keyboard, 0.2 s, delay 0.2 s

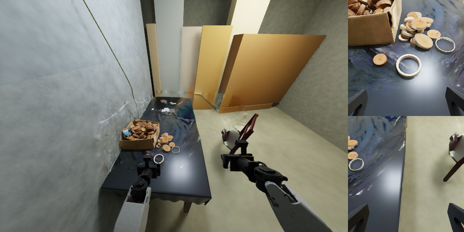R 303 480 297, 1 61 79, 100 0 -1, 89. L -151 635 338, 1 52 85, 100 -1 0, 89. Base. Camera 854, 0 58 81, 100 0 0

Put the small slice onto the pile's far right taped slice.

B 8 -6 0.0
